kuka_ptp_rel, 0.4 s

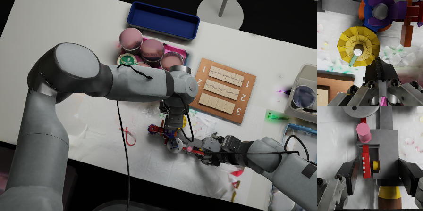R joints -23 49 -65 80 27 -13 -22, 323 -53 18, 5 50 -87, 99 -11 0, 52. L joints -5 -77 95 -68 21 -12 46, 411 65 33, 1 1 -100, -16 99 1, 0. Camera 142 42 1317, 22 6 -97, 26 -97 0

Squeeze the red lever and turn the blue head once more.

R: GRIP(51.8)
L: PTP_REL {A1 0.95, A2 -0.50, A3 -1.59, A4 0.50, A5 0.67, A6 -0.03, A7 1.06}
